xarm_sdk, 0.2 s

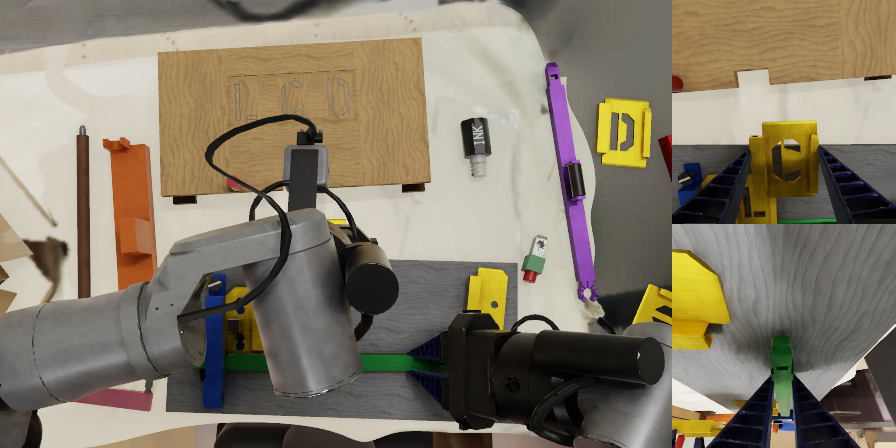R 207 -115 16, 0 46 -89, -100 0 0, 19. L 351 4 50, 25 -5 -97, 0 -100 5, 67. Camera 304 1 749, 10 -3 -100, 0 -100 3
right.set_servo_cartesian([206.7, -114.8, 16.2, 180.0, 27.1, -89.9])
right.set_gripper_position(156)
left.set_servo_cartesian([350.5, 4.3, 50.4, 177.0, -14.5, 0.7])
left.set_gripper_position(548)

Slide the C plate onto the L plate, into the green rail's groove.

right.set_servo_cartesian([206.5, -115.0, 16.4, 179.9, 27.2, -90.0])
right.set_gripper_position(0)
left.set_servo_cartesian([351.9, 1.8, 40.5, 177.5, -14.7, 0.6])
left.set_gripper_position(207)
